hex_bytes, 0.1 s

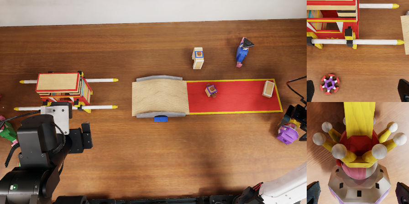R 486 747 183, -17 96 -21, 79 0 -62, 80. L -228 598 160, -4 76 65, 100 1 5, 89. Camera 793, 0 93 36, 100 0 0

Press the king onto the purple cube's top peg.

8057FD82280080080021080080080080080080007D
